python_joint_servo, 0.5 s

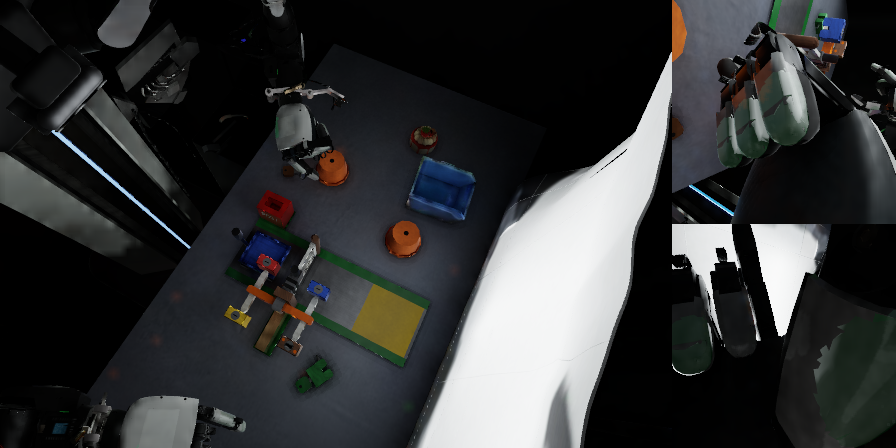R joints -36 -26 46 1 25 -66, 425 -265 174, 10 42 -90, -91 -34 -25, 95, tips 29 132 73, 30 10 82, 22 75 8, 38 73 -4, 53 71 -16. L joints 93 -40 46 13 -79 100, 302 287 72, 16 1 -99, 39 -92 6, 80, tips 22 -125 81, 23 -21 85, 19 -74 16, 36 -73 4, 52 -73 -8. Camera 571 -108 850, -18 32 -93, 87 49 0
right.servo_j([-0.627, -0.456, 0.800, 0.025, 0.438, -1.154])
right.gripper.move(0.095)
right.move_thumb(0.029, 0.132, 0.073)
right.move_index(0.030, 0.010, 0.082)
right.move_middle(0.022, 0.075, 0.008)
right.move_ring(0.038, 0.073, -0.004)
right.move_little(0.053, 0.071, -0.016)
left.servo_j([1.629, -0.694, 0.810, 0.235, -1.375, 1.747])
left.gripper.move(0.080)
left.move_thumb(0.022, -0.125, 0.081)
left.move_index(0.023, -0.021, 0.085)
left.move_middle(0.019, -0.074, 0.016)
left.move_ring(0.036, -0.073, 0.004)
left.move_little(0.052, -0.073, -0.008)

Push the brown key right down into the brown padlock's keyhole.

left.servo_j([1.698, -0.948, 0.575, -0.043, -1.491, 2.513])
left.gripper.move(0.086)
